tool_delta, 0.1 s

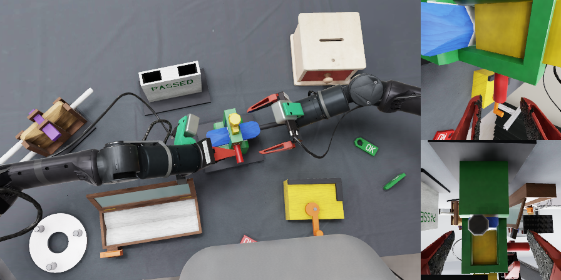R 113 798 202, -87 44 -23, 26 -1 -97, 93. L 31 753 131, 80 58 16, 56 -82 12, 33. Camera 921, 0 98 22, 100 0 0

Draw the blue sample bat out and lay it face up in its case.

R538497428502506501501 L500500500500500500501
